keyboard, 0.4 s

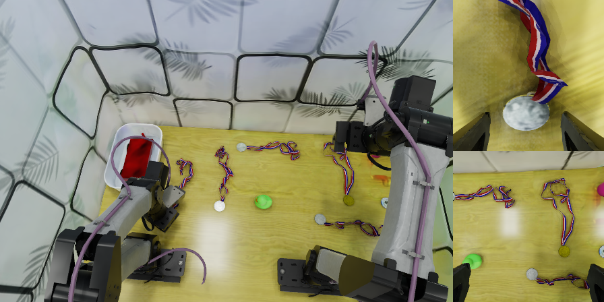R 321 570 348, 2 89 46, 100 2 -8, 90. L -186 862 235, 0 100 -1, 84 -1 -55, 54. Camera 879, 1 87 49, 100 -2 0

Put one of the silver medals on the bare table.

L> f4 s1
